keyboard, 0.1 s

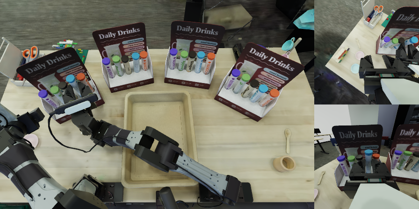R -354 694 417, -42 -4 91, 91 1 42, 25. L -476 635 247, -37 71 59, 85 0 53, 50. Camera 844, -1 90 43, 100 2 0

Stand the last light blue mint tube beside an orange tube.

R> f3 x15
